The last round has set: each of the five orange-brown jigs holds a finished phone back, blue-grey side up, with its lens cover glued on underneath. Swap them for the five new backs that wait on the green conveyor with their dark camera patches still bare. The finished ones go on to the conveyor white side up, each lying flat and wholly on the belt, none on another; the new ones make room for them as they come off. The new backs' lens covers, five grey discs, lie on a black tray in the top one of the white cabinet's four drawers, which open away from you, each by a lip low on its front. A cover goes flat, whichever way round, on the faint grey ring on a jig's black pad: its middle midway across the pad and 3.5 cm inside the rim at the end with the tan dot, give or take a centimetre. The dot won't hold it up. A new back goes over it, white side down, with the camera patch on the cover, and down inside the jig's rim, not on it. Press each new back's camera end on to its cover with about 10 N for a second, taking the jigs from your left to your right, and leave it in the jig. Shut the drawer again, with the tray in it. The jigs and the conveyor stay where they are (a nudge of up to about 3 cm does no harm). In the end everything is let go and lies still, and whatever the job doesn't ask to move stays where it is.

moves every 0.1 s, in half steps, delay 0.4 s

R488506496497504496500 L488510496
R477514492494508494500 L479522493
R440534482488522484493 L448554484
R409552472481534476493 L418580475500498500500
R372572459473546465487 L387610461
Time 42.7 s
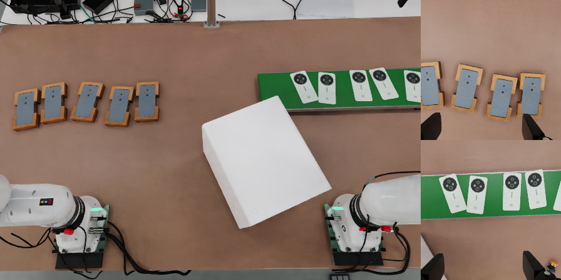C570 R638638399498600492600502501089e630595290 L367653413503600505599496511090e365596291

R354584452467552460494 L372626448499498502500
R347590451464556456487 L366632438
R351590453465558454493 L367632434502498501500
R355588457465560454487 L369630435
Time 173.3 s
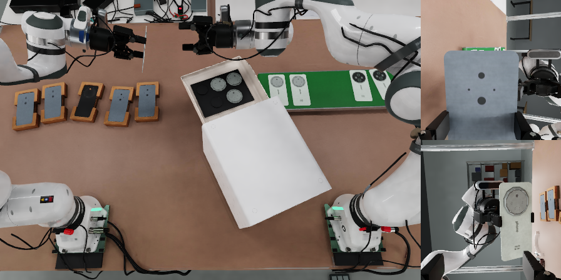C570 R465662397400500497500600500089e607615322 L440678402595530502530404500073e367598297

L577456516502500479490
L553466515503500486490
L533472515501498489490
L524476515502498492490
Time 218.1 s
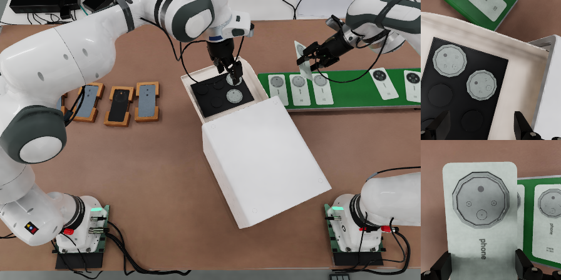C570 R585708399446584499584554504073e627596294 L510680369518597486559478423074e403612304

R666606495498502453490 L490570531511498513500
R662606498497502455490 L483572532509496509500
R641604498498502461490 L481564531510494507500
R622602497497502467490 L479562527511494506500
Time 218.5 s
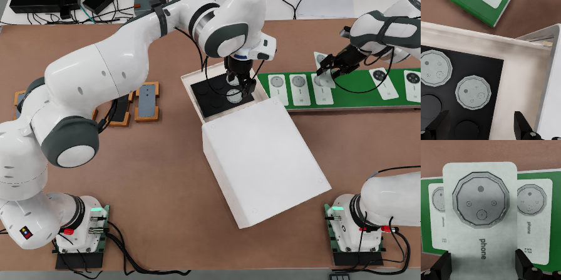C570 R611721398469595501595531504073e629596296 L517690365501600493554493416074e415622305

R586592496497502476490 L478544525511496506500
R558584497496502482490 L477528522509496505500
R533562497498502487490 L475512521508496506500
R517544498498502492490 L476504524508496506500
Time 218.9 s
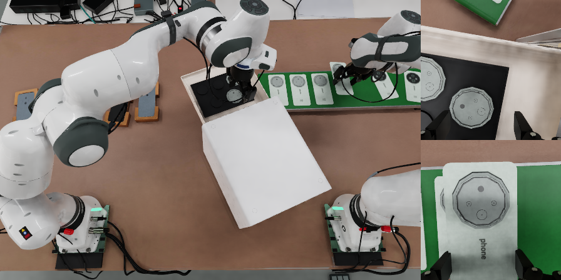C570 R634736398490600501599510503073e632599302 L518701366499600493553495416074e418625307

R510524498498500495490 L476500524509496505500
R509512500498500495490 L476500524509496505500
R509506500498500495490 L476502524509496505500
R510506498498500495490 L476502524508496506500
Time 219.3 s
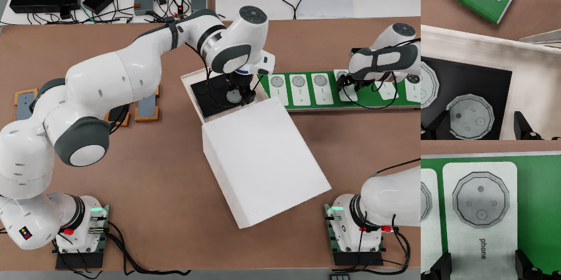C570 R642747398497600501600503503073e634603309 L518705366499600493553495415074e418626307

R510506498498500495490 L479502518506496506500
R510506498497500494490 L485500510505496503500
R507508499 L492500502
R503510499 L494502499
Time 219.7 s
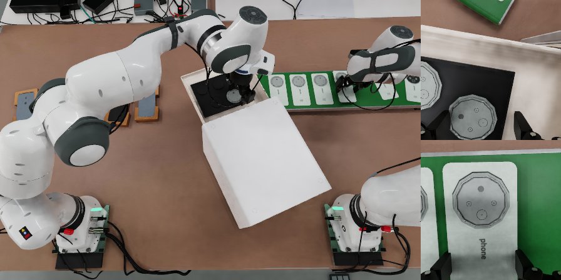C570 R642749398497600501600503503073e635604311 L517706367498600495553496416074e418626307

R502512501 L494502499
R502512501 L494502499
R504510502 L494502499
R503508504 L494500499
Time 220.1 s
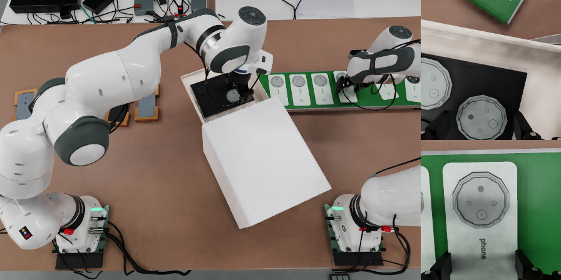C570 R643749398500600501600500503073e634604311 L516706369497600497555499416074e418626307

R503504504 L494498499
R502502505 L493496501
R502500505 L493494501
R503500504 L495494502
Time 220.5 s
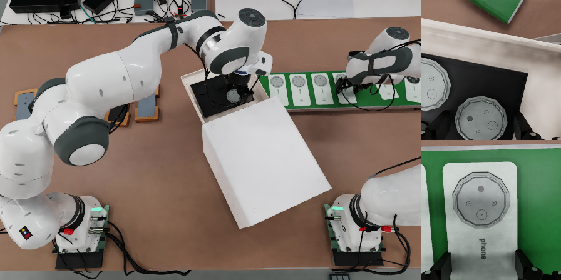C570 R643751397500600499600500503073e634605312 L516707369497600497555499416074e417625307

L496496500
L496498498
hold
hold
hold
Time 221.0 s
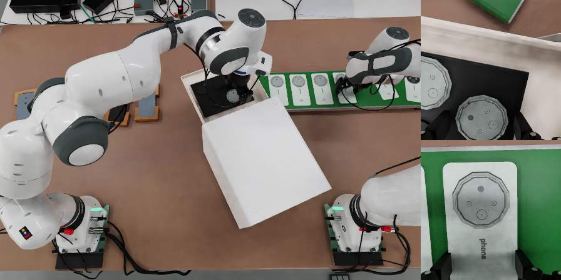C570 R643751397500600500600500503073e634605313 L515707369497600497555499416074e417625307

hold
hold
R500500500502500501514 L502500501500500500471
R500498500502500501511 L502500501500500500471
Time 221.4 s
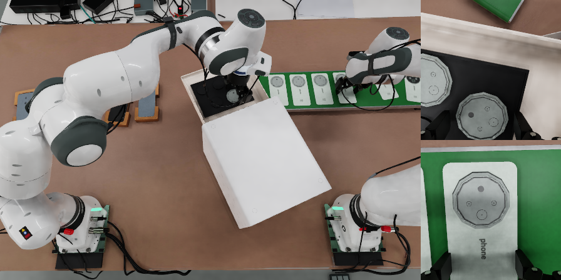C570 R643751398500600500600500503073e634605313 L515707369496600497555500417074e417624306

R498498499500500500511 L502498501500500500473
L502498501500500500490
R499494497 L502498501500500500491
R500488496 L502498501500500500491
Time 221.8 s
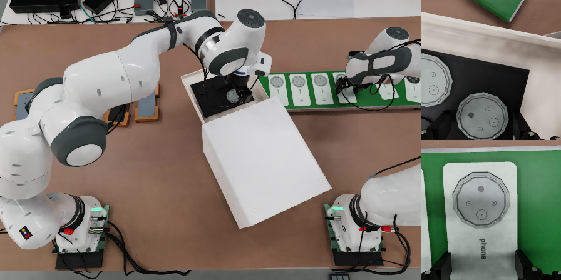C570 R644751398500600500600500503078e634605313 L515707369496600497555500417063e417624306

R514476499 L502490501
R530464500500498500500 L502482501
R562460503500494500500 L502456501
R587456503497490501500 L502434501
R616462503497484501500 L494412499
R633470505496482503500 L488400498499498502490
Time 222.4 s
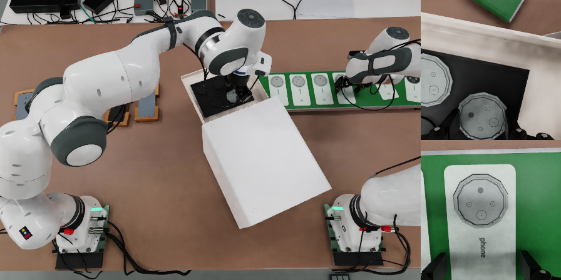C570 R644751399500600501600500502084e635605313 L515707369497600498555500417054e417624306

R640480509498480504500 L460406499497494501490
R640490513498480504500 L434420501497490501490
R627504517497482505505 L389444504497482501490
R611514521497482505505 L351462503496476500490
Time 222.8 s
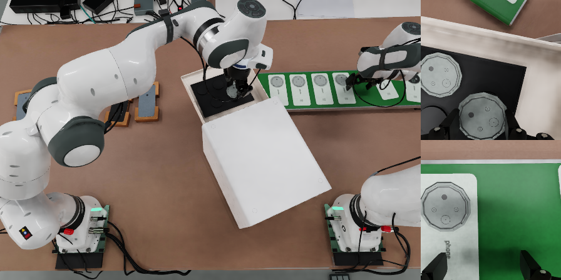C570 R658747400501600501600499505084e638605312 L514698370497600498556500417054e416623306

R582526521496486507505 L319480499496470500490
R559534520496488507500 L304490494495468497490
R530534516498492508500 L300506489496466495490
R510530512499492506500 L305520487496466495490
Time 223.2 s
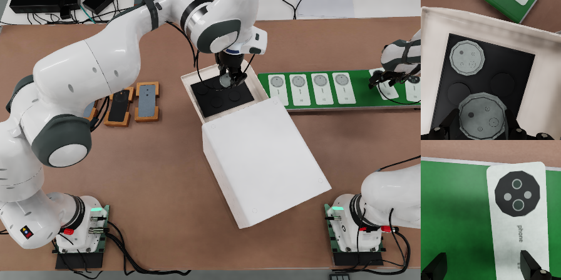C570 R680745401503600501599497513087e644607313 L505685373496600500560502420054e410616304

R498518508499494506500 L318540489497466494490
R494508508501494507500 L331556494497466494490
R494500508502496505500 L343576501498464492490
R494498508502496505500 L353590508498464492490
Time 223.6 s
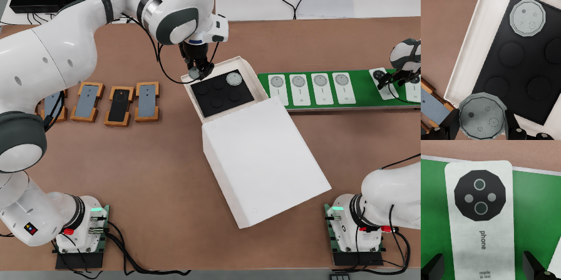C570 R691749403503600500599497516089e649611317 L477683378495600500572503431054e394604296

R492498507502496505500 L363606515498464492490
R493500505502496505500 L370614519498466492490
R493502505502496505500 L374620524499466493490
R494504503 L377620527500464491490
